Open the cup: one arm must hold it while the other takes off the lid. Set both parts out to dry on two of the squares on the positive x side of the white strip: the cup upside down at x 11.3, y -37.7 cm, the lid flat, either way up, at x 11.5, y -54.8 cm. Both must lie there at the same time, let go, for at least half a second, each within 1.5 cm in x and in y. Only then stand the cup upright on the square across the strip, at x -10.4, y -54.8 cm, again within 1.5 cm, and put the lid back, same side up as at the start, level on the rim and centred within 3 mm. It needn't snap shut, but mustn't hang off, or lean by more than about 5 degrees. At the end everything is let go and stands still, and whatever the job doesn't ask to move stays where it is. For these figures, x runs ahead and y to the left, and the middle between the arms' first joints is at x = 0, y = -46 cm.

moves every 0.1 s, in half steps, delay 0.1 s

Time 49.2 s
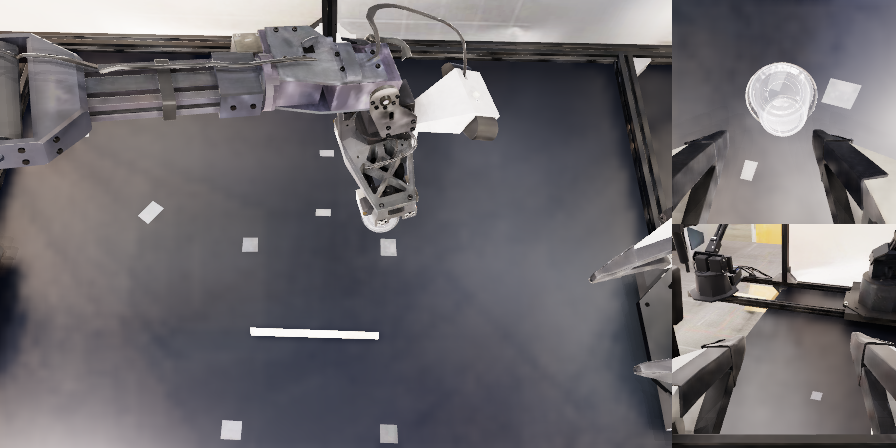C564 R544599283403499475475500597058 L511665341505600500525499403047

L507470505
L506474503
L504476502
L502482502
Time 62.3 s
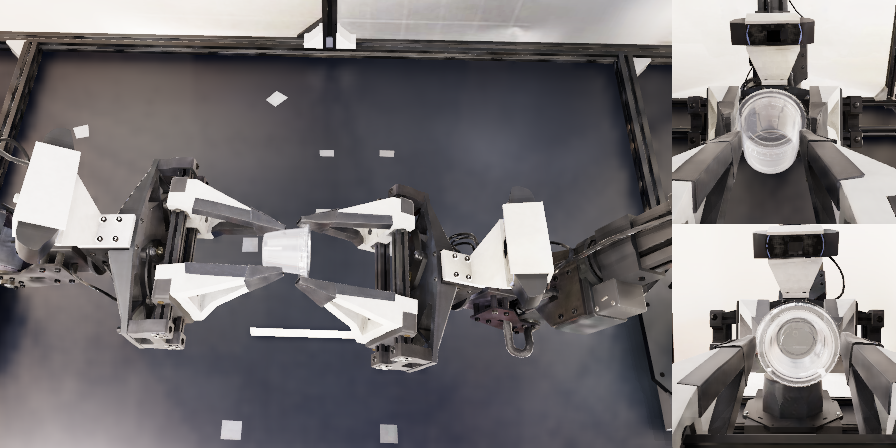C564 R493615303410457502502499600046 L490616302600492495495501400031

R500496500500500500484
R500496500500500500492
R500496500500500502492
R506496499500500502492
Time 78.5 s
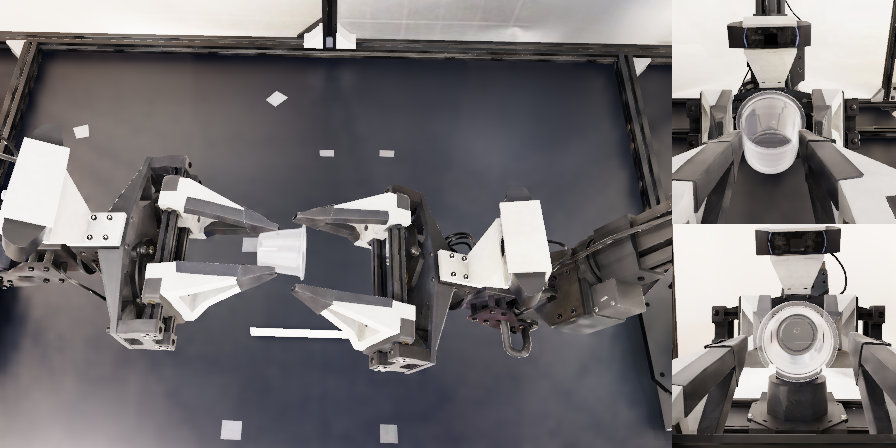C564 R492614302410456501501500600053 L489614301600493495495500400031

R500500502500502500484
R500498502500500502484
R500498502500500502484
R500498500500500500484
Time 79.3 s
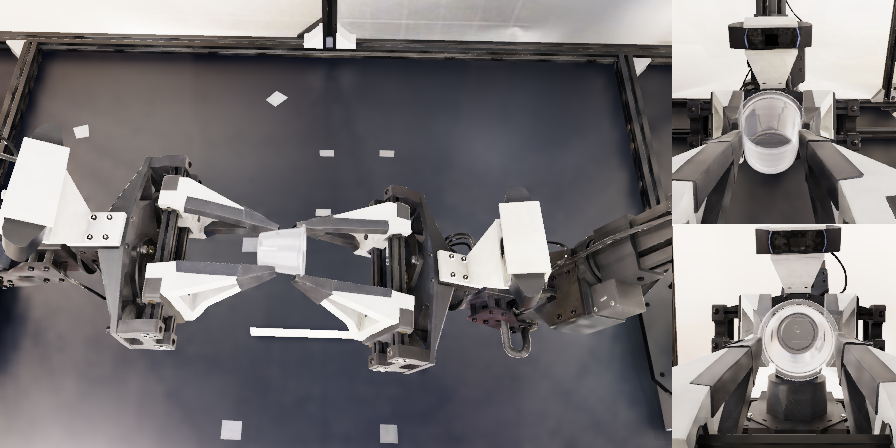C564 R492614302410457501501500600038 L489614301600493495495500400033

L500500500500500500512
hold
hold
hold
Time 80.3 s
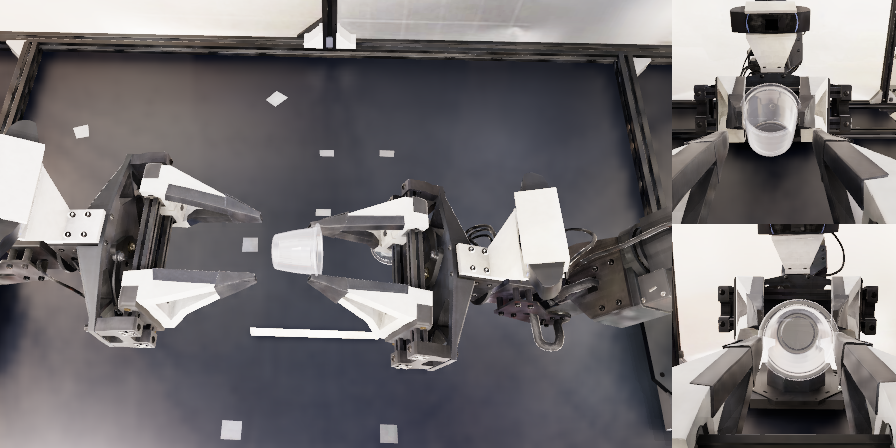C564 R496615302405470501501500600038 L484613302600492495495500400047

R543560459500490450490 L424502507
R537566457500488450490 L425500509
R535568460502488449490 L425502511
R531570460502488449490 L437504512
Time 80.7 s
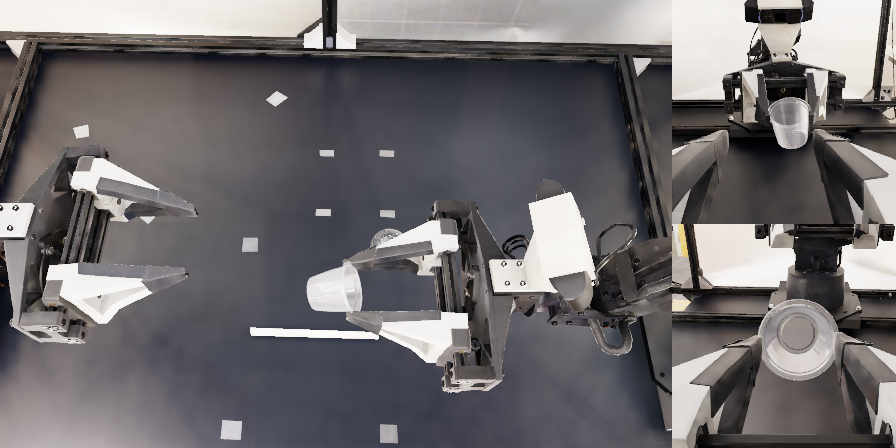C564 R502623296400498496496500600038 L471610302599491494494500400047

R529572458502488451490 L451508512498496504500
R527574456502488451490 L471514510499496506500
R527576456502488451490 L487516508499498506500
R523572459504488453490 L495516505
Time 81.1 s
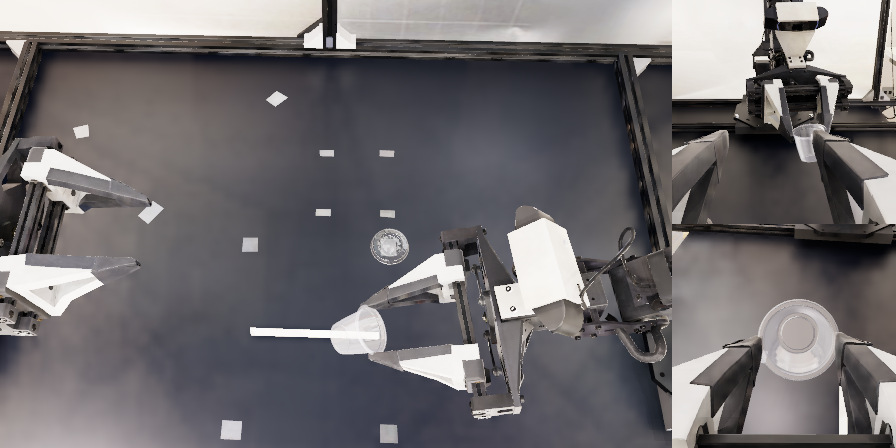C564 R507633290404526490490500599038 L464609303599490495495500400047

R520566461505490455490 L497516504
R516564462505490457490 L497516506
R514562462505490459490 L497518506
R512568464507490457490 L499514506
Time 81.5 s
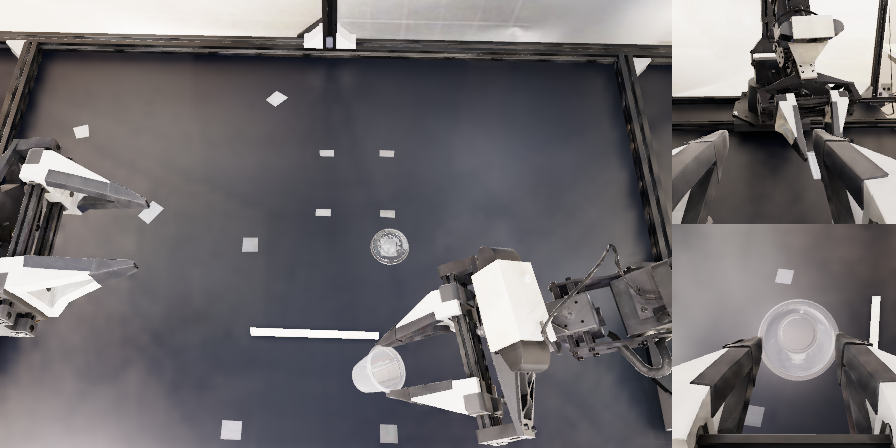C564 R510644285415551486484500599038 L463609303599491495495501400047

R512572464507490457490 L500510502
R512574466507490457490 L500506502
R511572471507490461490
R507552477505492471490
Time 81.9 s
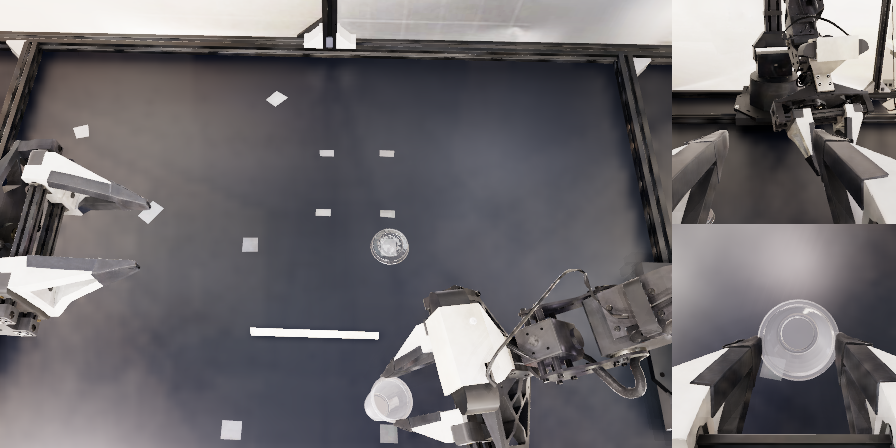C564 R512655280431570485480501598038 L463611303600493496496500400047

R504544483505494477490
R504542485506496479490
R504542485504496479490
R504536485504496481490
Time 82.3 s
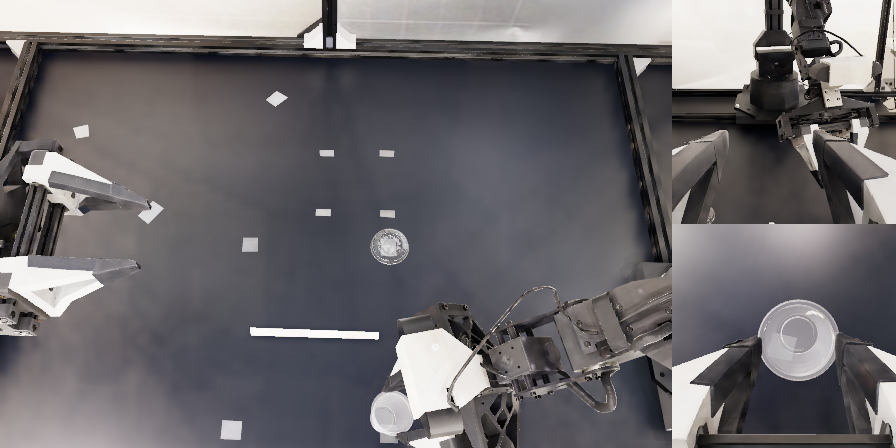C564 R513661278441579486478501598038 L463611304600493496496500400047

R503530488502496486490
R503528490504498483490
R503526490504498481490
R503526490506498479490
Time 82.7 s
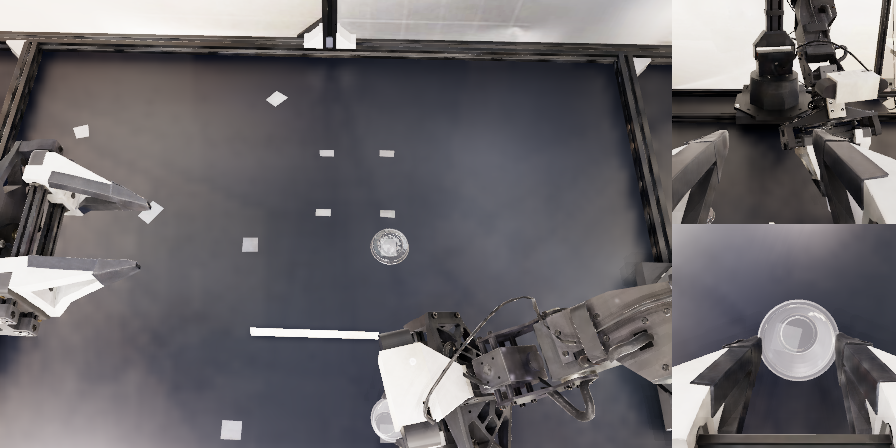C564 R513665277448585487477501597038 L463611303600493496496500400047

R505528491506496479490
R505522491502498486490
R505516493501498492490
R503512494
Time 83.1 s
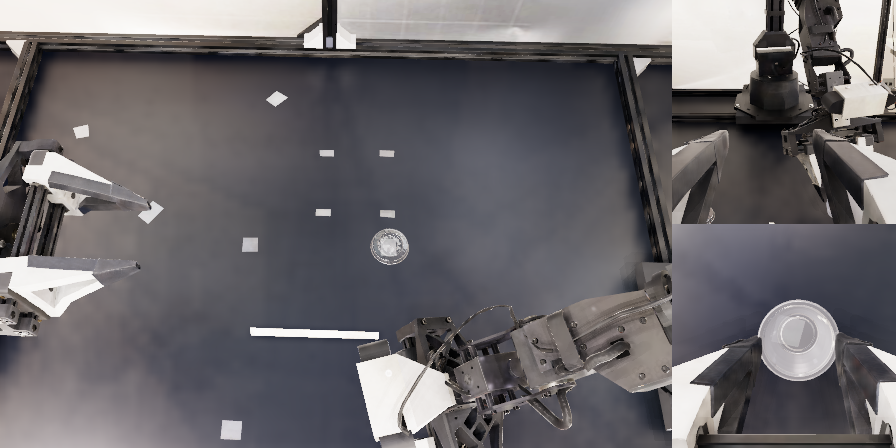C564 R514668277456589489477501597038 L463611303600493496496500400047

R501510494
R501508494
R501510494
R501508494
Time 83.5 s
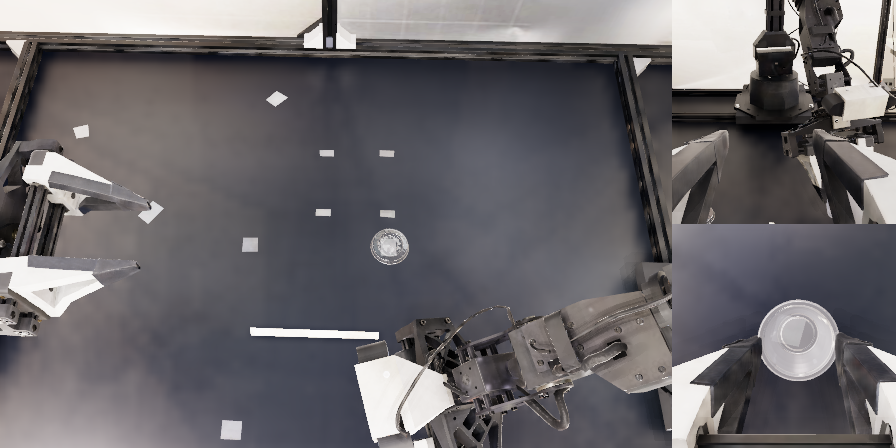C564 R514668277457590489477501597038 L463611303600493496496500400047

R502504496
hold
hold
hold
R500500498500500500521
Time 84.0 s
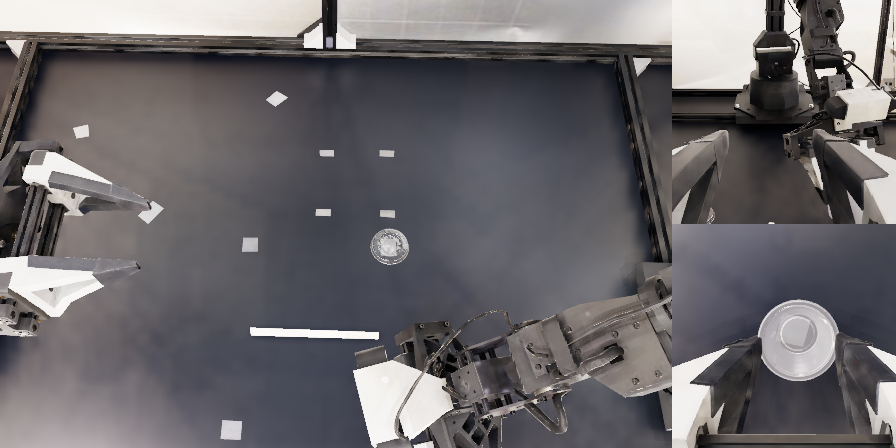C564 R514669277458590488476501597038 L463611303600493496496500400047

R500500498500500500521
R500500500500500500514
hold
hold
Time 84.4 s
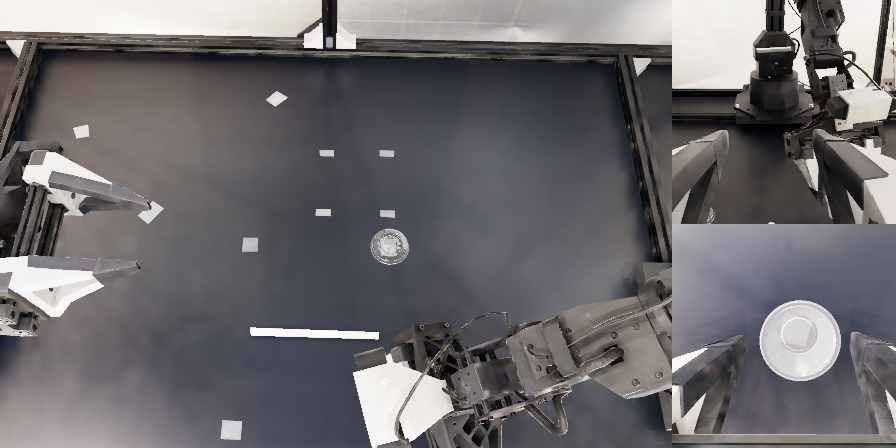C564 R514669276458590488476501597057 L463611303600493496496500400047

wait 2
R498480500
R500462500
R499452522500508502500
R497452547498514502500
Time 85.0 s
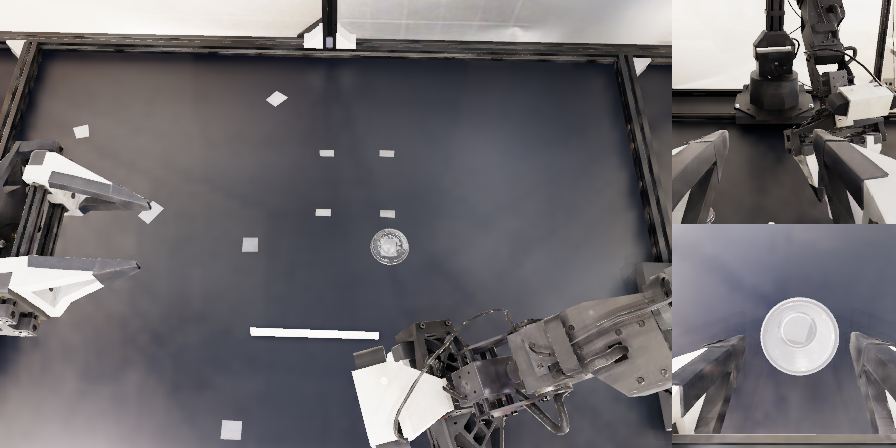C564 R514667276459591489476501597057 L463611303600493496496500400047

R496464571498522502500
R496478587498526502500
R498486589500526502500
R505496590500526502500
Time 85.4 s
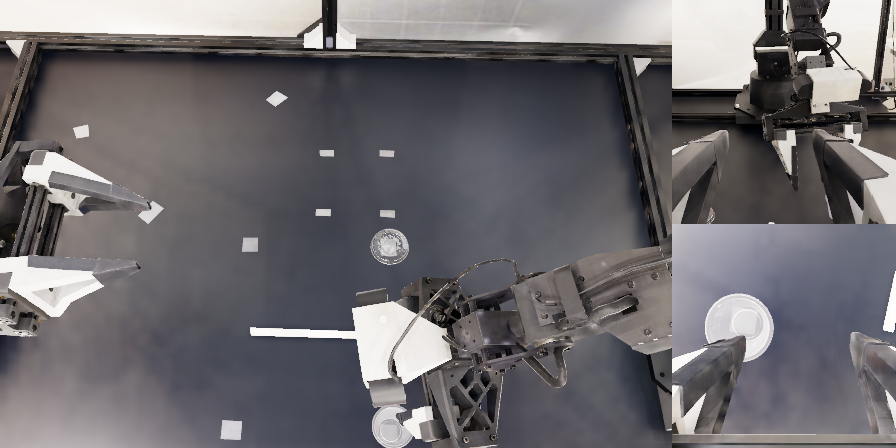C564 R514662288457590493488502599057 L463611303600493496496500400047

R509502590500526500500
R509506590500526500500
R508510588500526500500
R510516587500526500500
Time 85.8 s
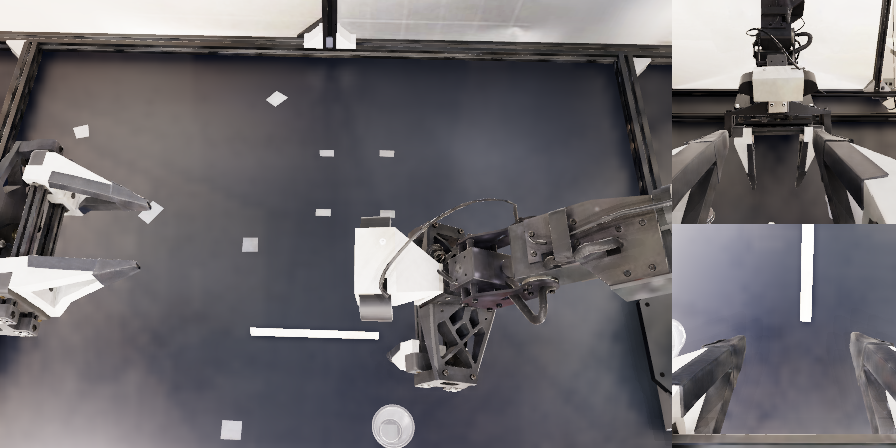C564 R513661303456590500503502600057 L463611303600493496496500400047

R510522587500526498500
R512528583500524498500
R511528573500522498500
R509524561500518498500
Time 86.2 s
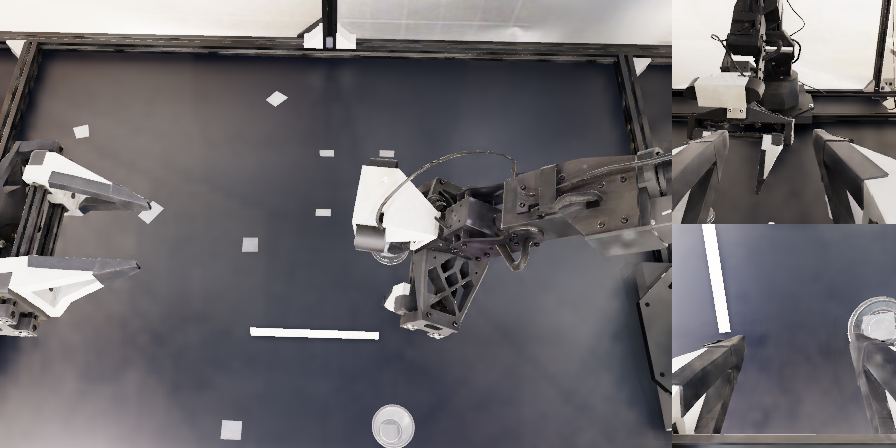C564 R514664317456590507518502598057 L463611303600493496496500400047

R508520549500514498500
R503514542500512500500
R500512534500510500500
R499510528500508500500
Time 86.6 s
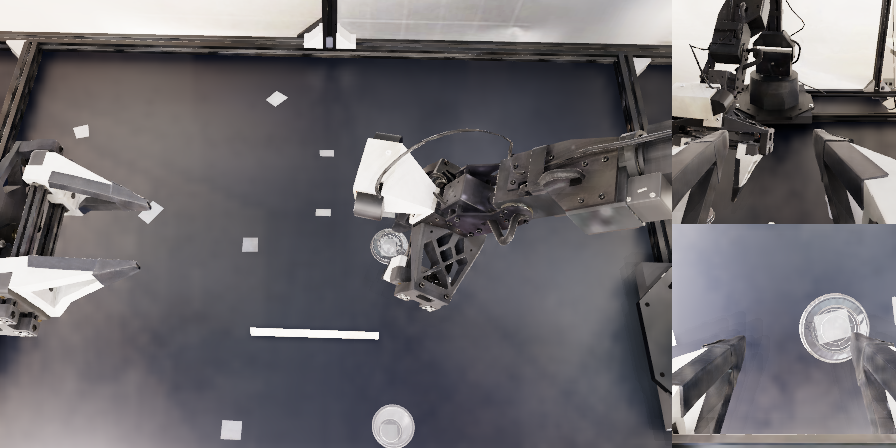C564 R515667325458590510526502597057 L463611303600493496496500400047

R501510522500508500500
R501510522500506502500
R501510522500506502500
R503510522500506500500
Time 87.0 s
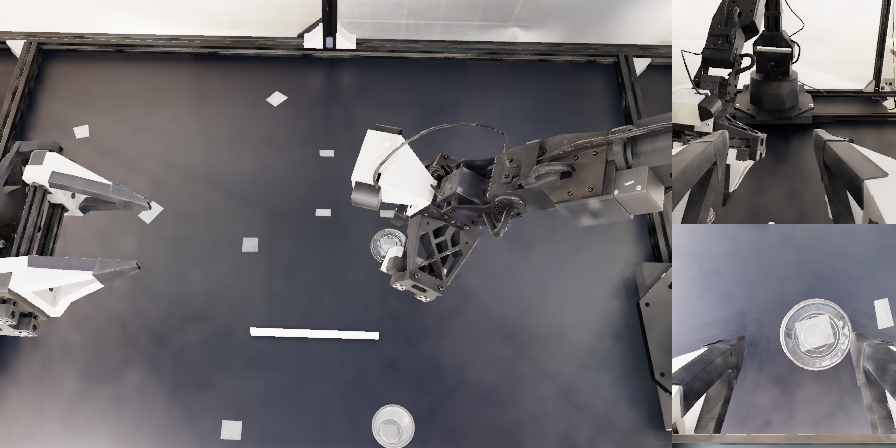C564 R515669328458590511529502596057 L463611303600493496496500400047

R502508520
R502506514
R499502510
R501500506
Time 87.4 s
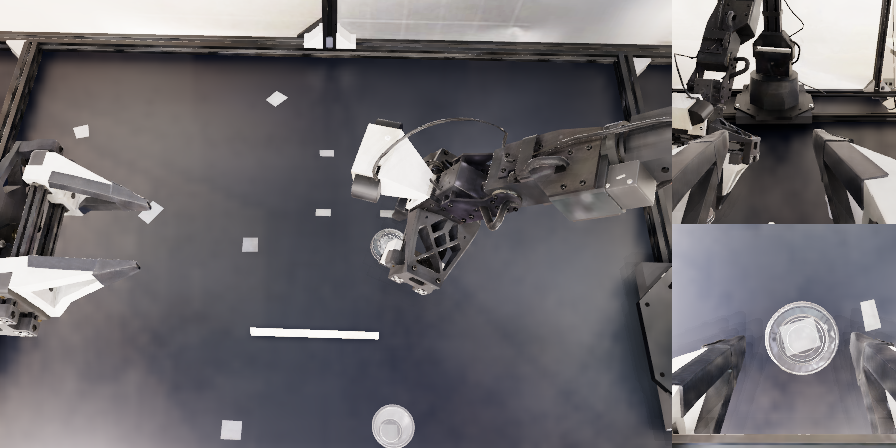C564 R516670330458590512530502595057 L463611303600493496496500400047

R501500506
R501500506
R501500506
R500500504
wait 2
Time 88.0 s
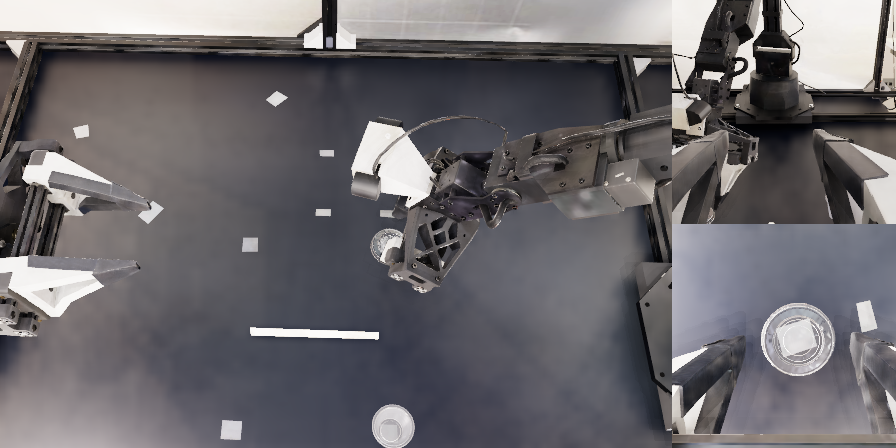C564 R516670331458590512531502595057 L463611303600493496496500400047

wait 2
R500508500
R502516500
R502516500
R504518500
R506520497500502498500
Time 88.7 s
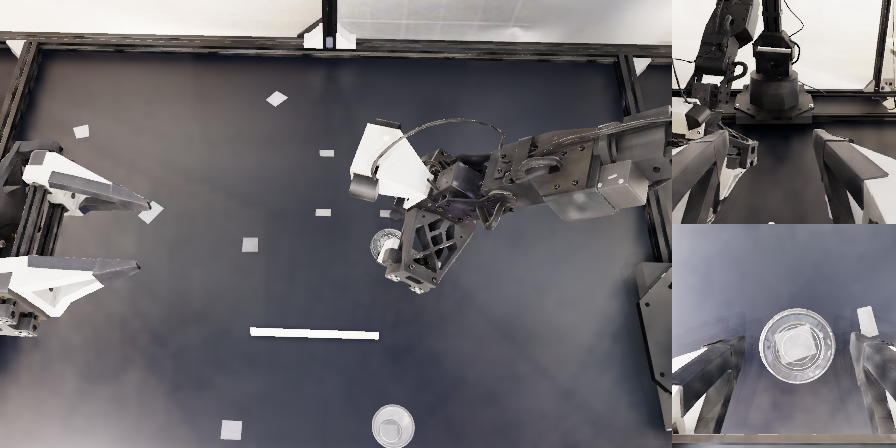C564 R515672331458590512531502595057 L463611303600493496496500400047

R508520497
R509520495
R509520495
R509516493
